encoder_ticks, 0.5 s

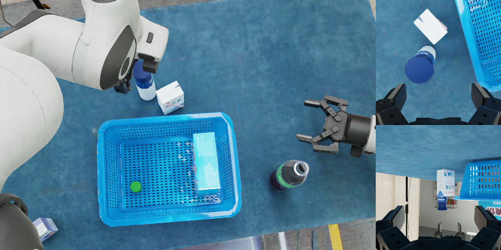R joints -51 56 9 -113 63 107 -31, 460 -361 108, 38 89 -26, -92 39 0, 85. L joints -13 28 -6 -113 6 141 41, 584 51 244, 1 1 -100, -94 34 0, 78. Camera 216 -38 1086, 26 -3 -97, -11 -99 0
1471,2685,2156,765,2766,3270,1700,85,1902,2370,1976,767,2118,3649,2519,78

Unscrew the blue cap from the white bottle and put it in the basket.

1471,2685,2155,765,2766,3269,1698,85,1914,2459,1957,865,2136,3634,2604,78
